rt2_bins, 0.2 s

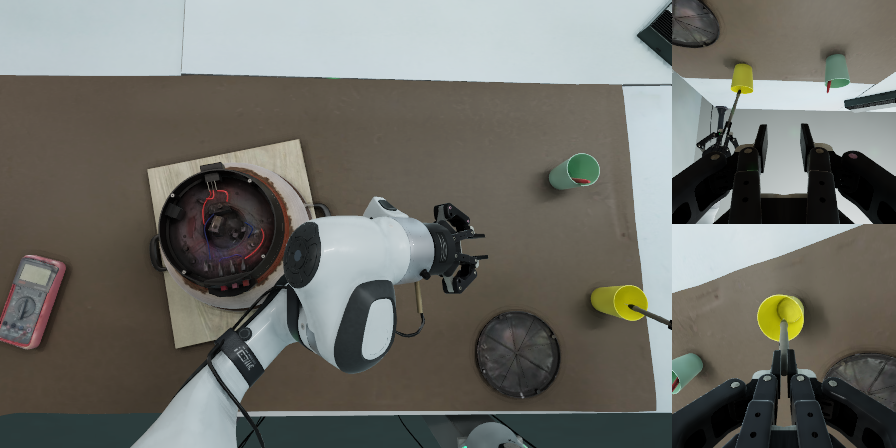R 351 -630 211, 20 -13 -97, -94 25 -23, 8. L 493 -235 286, 6 -80 -60, 100 8 0, 32. Camera 458 10 879, 12 -2 -99, 0 -100 2

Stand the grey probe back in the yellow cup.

0 131 125 113 128 128 128 255 128 128 128 128 128 128 162
